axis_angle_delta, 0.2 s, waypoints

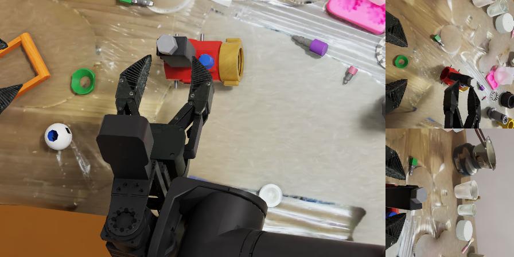R 300 23 114, 87 0 -49, -4 -100 -7, 54. L 283 210 184, 23 -52 -83, -91 -42 1, 54. Camera 146 -210 901, 8 25 -96, 2 -97 -25

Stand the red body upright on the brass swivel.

right position: 0.4 -0.3 -0.7; rotation: 0.35 0.94 -0.05 0.8; gripper: 5.5
left position: -0.1 -0.1 0.0; rotation: 0.69 -0.68 0.26 0.1; gripper: 5.5
